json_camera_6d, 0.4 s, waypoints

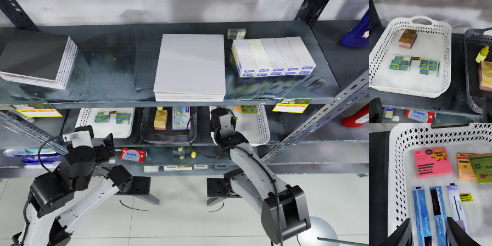R 168 -25 834, 16 -42 89, 99 10 -13, 31. L -305 54 654, -8 -58 81, 99 -13 1, 89. Camera 1241, -2 -46 -89
{"right": {"position": [0.168, -0.025, 0.834], "rotation": [0.035, -0.903, -0.428, 0.987, 0.098, -0.127], "gripper": 0.031}, "left": {"position": [-0.305, 0.054, 0.654], "rotation": [-0.104, -0.802, -0.588, 0.991, -0.132, 0.005], "gripper": 0.089}}

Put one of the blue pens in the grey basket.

{"right": {"position": [0.191, -0.010, 0.863], "rotation": [0.017, -0.931, -0.366, 0.997, 0.042, -0.061], "gripper": 0.031}, "left": {"position": [-0.305, 0.054, 0.654], "rotation": [-0.105, -0.802, -0.588, 0.991, -0.133, 0.004], "gripper": 0.089}}
